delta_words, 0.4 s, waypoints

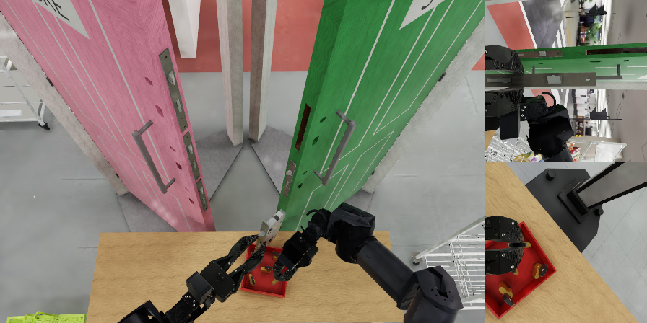R 103 1186 202, -38 84 -38, -73 -2 69, 6. L 39 937 243, 71 9 70, 70 0 -72, 20. Camera 1148, 0 90 44, 100 0 0

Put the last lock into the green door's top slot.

R right 2 down 47 near 2 tipnear 1 cw 1 tipright 1 close 6 L left 1 tipaway 0 close 20
